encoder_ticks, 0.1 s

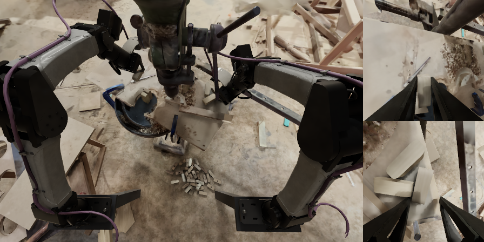R joints 12 124 85 -39 -6 -30, 434 -197 19, 19 15 -97, 67 -74 2, 55. L joints -11 136 114 -47 17 9, 524 161 76, 29 -35 -89, -42 -88 21, 24. Camera 96 -15 612, 35 0 -94, 1 -100 1
2189,3456,3015,1610,1977,1711,55,1925,3592,3348,1508,2245,2152,24

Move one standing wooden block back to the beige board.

2189,3456,3015,1610,1977,1711,54,1998,3513,3292,1536,2251,2180,13
